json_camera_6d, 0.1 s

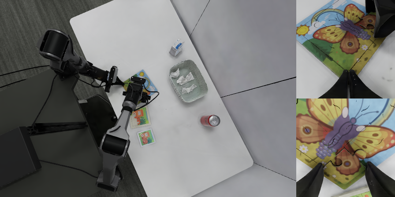R -60 -6 1020, 0 12 99, 98 18 -3, 56. L -149 -83 1032, 69 28 67, -28 95 -11, 0. Camera 1032, 1 -12 -99
{"right": {"position": [-0.060, -0.006, 1.020], "rotation": [0.183, -0.976, 0.121, 0.983, 0.182, -0.026], "gripper": 0.056}, "left": {"position": [-0.149, -0.083, 1.032], "rotation": [0.666, 0.109, -0.738, -0.279, 0.954, -0.112], "gripper": 0.000}}

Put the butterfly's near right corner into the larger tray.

{"right": {"position": [-0.059, -0.006, 1.020], "rotation": [0.183, -0.976, 0.121, 0.983, 0.182, -0.026], "gripper": 0.071}, "left": {"position": [-0.150, -0.083, 1.034], "rotation": [0.683, 0.117, -0.721, -0.283, 0.952, -0.113], "gripper": 0.000}}
